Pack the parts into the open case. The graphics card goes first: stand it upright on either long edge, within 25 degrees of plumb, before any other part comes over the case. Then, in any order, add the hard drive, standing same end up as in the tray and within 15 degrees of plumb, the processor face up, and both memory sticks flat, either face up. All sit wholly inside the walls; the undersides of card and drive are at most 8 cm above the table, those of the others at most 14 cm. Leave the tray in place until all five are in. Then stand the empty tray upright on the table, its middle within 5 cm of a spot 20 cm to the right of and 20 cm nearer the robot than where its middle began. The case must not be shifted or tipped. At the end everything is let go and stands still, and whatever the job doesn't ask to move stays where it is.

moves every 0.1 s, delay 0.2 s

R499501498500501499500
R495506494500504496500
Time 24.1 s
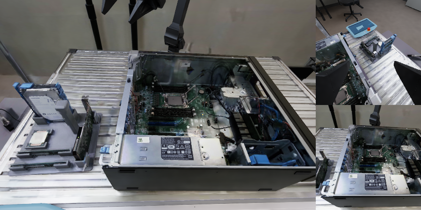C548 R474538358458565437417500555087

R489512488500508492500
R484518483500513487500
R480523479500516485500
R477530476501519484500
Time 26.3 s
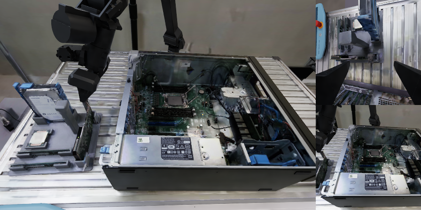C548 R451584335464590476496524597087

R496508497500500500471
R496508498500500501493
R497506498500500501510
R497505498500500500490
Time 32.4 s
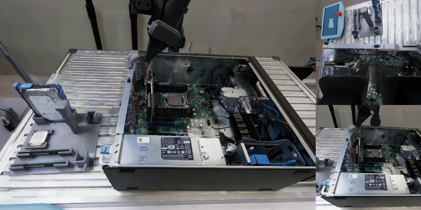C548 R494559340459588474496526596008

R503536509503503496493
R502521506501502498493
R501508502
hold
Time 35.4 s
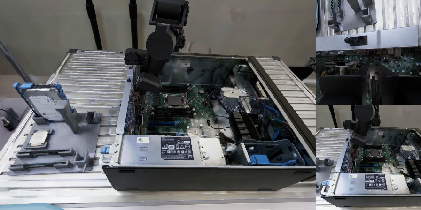C548 R490587340464591481503522598008

R499503500
hold
hold
hold
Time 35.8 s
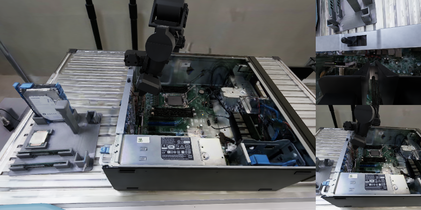C548 R490588340464591480503522597008

R500501500500501500527
R500501500500501500527
R501501500500500500523
hold
hold
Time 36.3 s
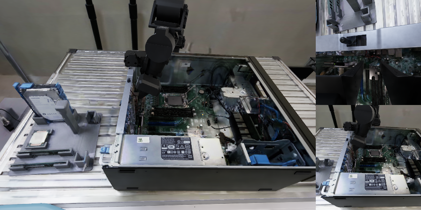C548 R490588340464591481504522597034

hold
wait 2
R503487503
R507475505
R506460504500500500516
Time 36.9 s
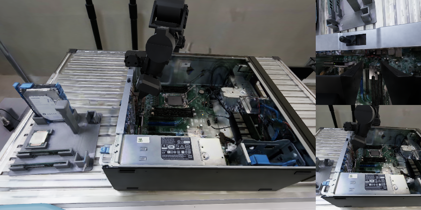C548 R490588340464591481503522597033

R505454504500500500516
R491451496496497503518
R479452489493494506508
R467457481490491509506
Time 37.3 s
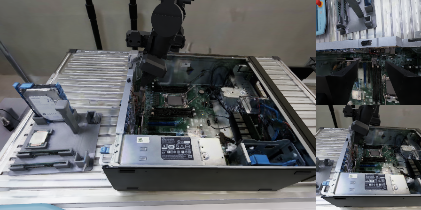C548 R491572341463591480503523597053

R462461478488490511500
R461464477487489511500
R462463477487489511500
R462462477487489511500
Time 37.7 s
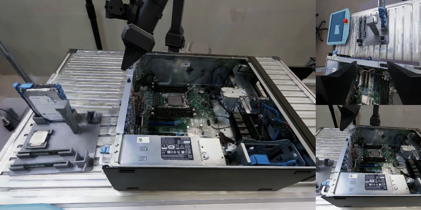C548 R478556334456582463488535593059

R462462476488488511500
R462463476488488511500
R461462477487489512500
R462463477487489511500
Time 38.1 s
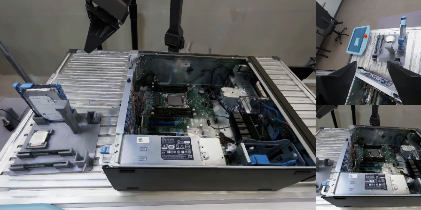C548 R464543326453569445471547584059

R463463477488489511500
R463462477488489511500
R464463477488489511500
R479478487493493507500
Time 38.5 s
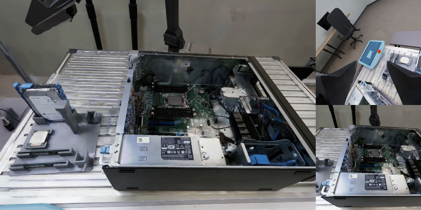C548 R446527315454548425449555567059

R494493496498497502500
hold
hold
hold
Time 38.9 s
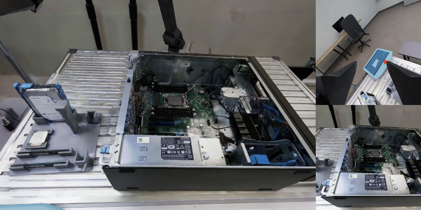C548 R439520311458539418439555557059

hold
R495507495500501500500
R484525483501504501500
R472550468502508501500
R463575458504511501500
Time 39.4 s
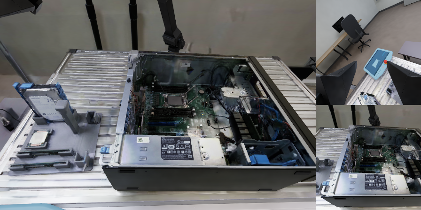C548 R437522309457538418440555558059

R461593456505513501500
R465602460505514502500
R473602468504514502500
R481594478503512502500
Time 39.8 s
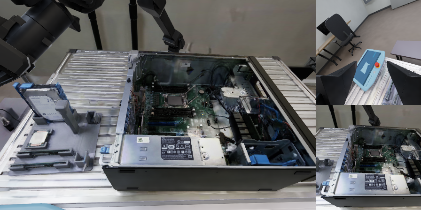C548 R424554294444542428448550570059

R489576486503509502500
R494547494502506502500
R498517498
hold
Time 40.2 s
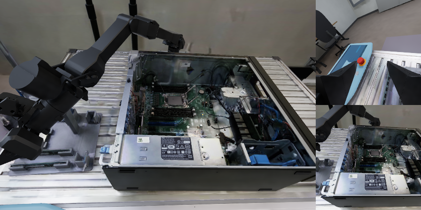C548 R418589287433544440458544579059

R499498500
hold
hold
hold
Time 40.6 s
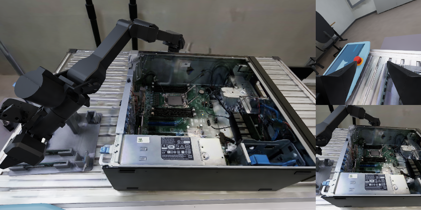C548 R417591287432543441459544580059

R502506501501501497495
R503512503502503495495
R504513503502503495495
R503513503502503495495
R503512503501502496495
R503511503501502496495
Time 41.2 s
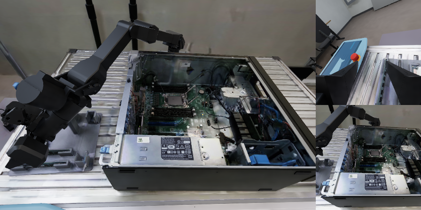C548 R419595288433548444464545582049

R503512502502502496495
R502505501501501498495
R501506501500501499495
R501509501500501499495
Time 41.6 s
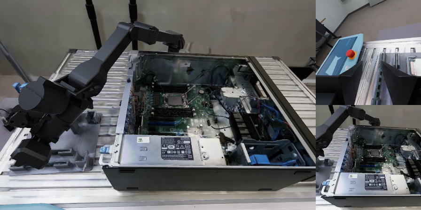C548 R419598289433553447469545584035

R501508500500501499495
R501508500501500499495
R501507500501500499495
R501505500
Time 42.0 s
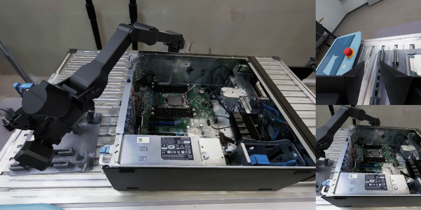C548 R420601290434554448471545584024

R501505500500501499495
R500505501
R500504500
R500505500
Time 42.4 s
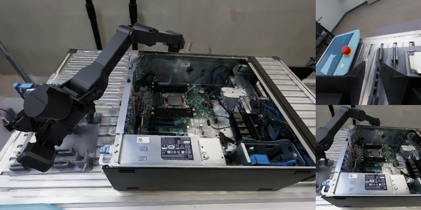C548 R420603290434555449471545585025

R500505500
R500506500
R500506500
R500506500501500499500
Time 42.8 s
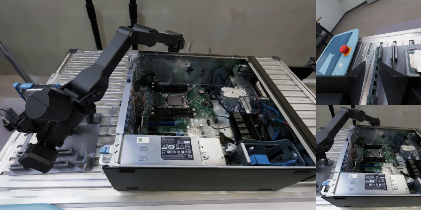C548 R420605290434555449472545585024

R499505500
R499505499
R500506499
R501505500501500500495
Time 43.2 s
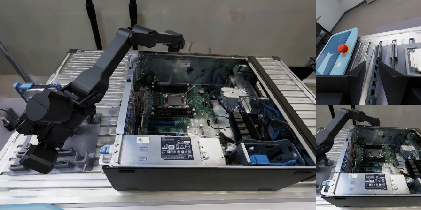C548 R420606290434555449472545585024

R501504501501500500495
R500505501501500499495
R500503500500500500495
R500502500500500500495
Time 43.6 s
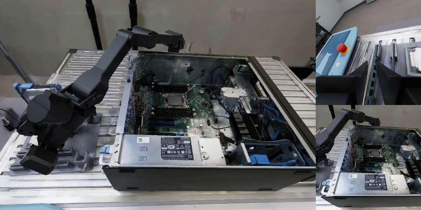C548 R420607290434556450472545585017

R501501500500500500495
R500500500500499500495
R500501500500500500495
hold
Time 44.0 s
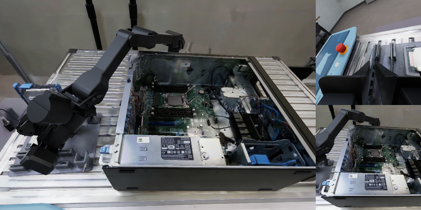C548 R420607290434556450473544585006

hold
hold
R500500500500500500508
hold
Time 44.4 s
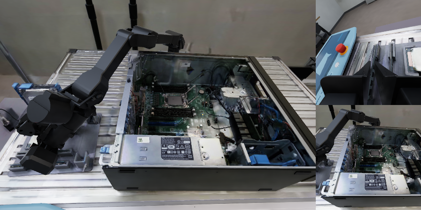C548 R420607290433555450473544585005

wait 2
R500497500
R500493501
R500490501
R501488501
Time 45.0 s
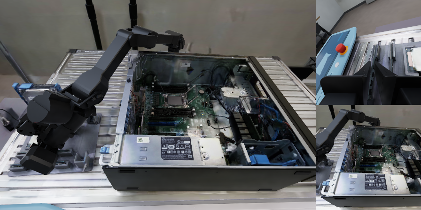C548 R420607290434556450473544585005

R500486501
R499485502
R499488500
R499491500
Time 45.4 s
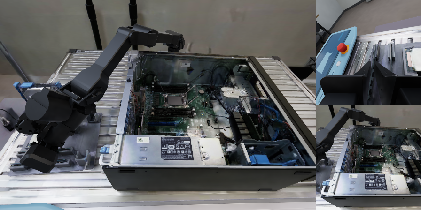C548 R421605291435557450473544586005

R499493499
R499495500
R499494499
R499494500
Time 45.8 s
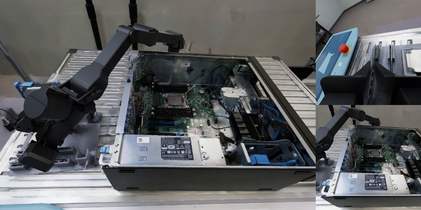C548 R421604291435557450473544586005

R499495500
R499497500
R500501500500499500496
hold
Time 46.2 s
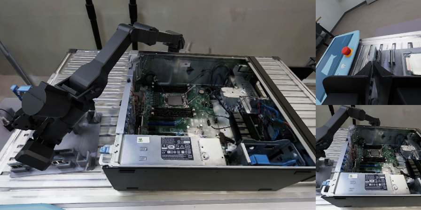C548 R420602291434555449472545585002

R501502501
R500501501
hold
R499499500500500500508
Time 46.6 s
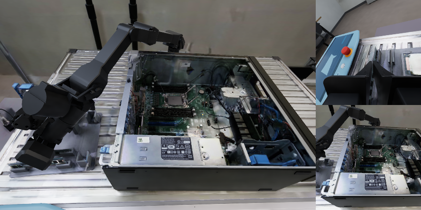C548 R420602291434556449472545585001

hold
R500499499500500500522
R501501500500500500522
R499501500500500500513
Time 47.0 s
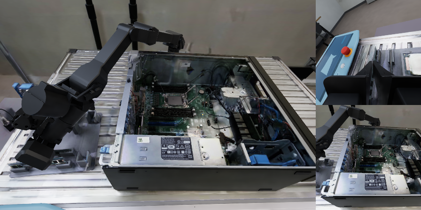C548 R420602291434556449472545585005

R500501501
hold
hold
hold
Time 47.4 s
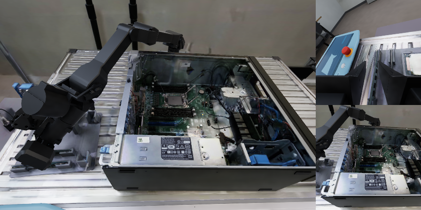C548 R420602291434556449472545585022

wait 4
R501503499
R500504498
R501505498
R501505498
R501504498500499500500
